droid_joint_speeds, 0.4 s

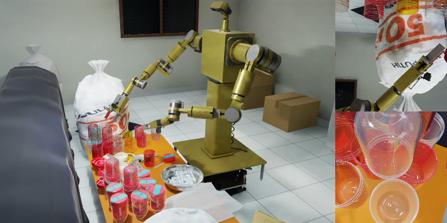R joints -57 63 -155 69 22 -25 -150, 708 -309 217, 63 32 -71, 45 -89 0, 81. L joints -112 -82 133 -76 -74 50 -113, 496 19 264, 10 -87 -48, 99 11 0, 81. Camera 989 1675 997, -32 -88 -34, -94 34 0

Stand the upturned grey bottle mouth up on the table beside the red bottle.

[0.07, 0.15, -0.04, -0.29, 0.10, 0.12, -0.10, 0.00, 0.00, 0.00, 0.00, 0.00, 0.00, 0.00, 0.00, 0.00]
